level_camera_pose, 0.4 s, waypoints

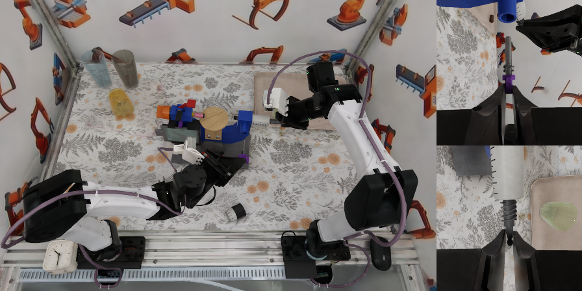R 212 750 505, -53 79 29, 14 -26 96, 8. L 74 751 375, 61 15 78, 26 -97 -2, 8. Camera 954, 2 87 49, 100 -2 0
R553688376447579529514474596008 L519688344561515578526403498008

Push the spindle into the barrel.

R551688376447579530514473595000 L519688344561515578526403498000
